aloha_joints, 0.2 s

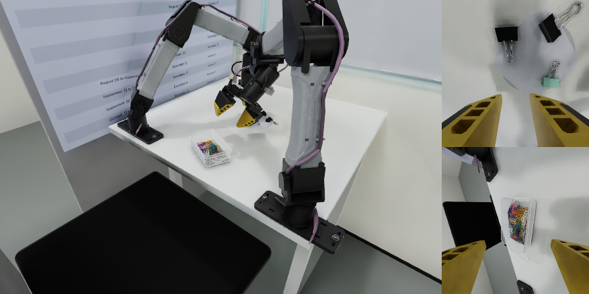R joints 48 104 76 -65 -40 -19, 133 -1 109, -50 40 -77, 74 -25 -62, 94. L joints -34 124 101 -68 0 5, 344 82 56, -1 1 -100, -62 -78 0, 38. Camera -410 -424 471, 63 53 -56, 65 -76 0
[-0.585, 2.161, 1.767, -1.190, -0.003, 0.083, 0.40, 0.845, 1.817, 1.333, -1.132, -0.697, -0.339, 1.00]

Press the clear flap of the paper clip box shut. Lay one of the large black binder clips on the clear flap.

[-0.585, 2.161, 1.767, -1.190, -0.003, 0.083, 0.40, 0.840, 1.760, 1.168, -0.943, -0.696, -0.226, 1.00]
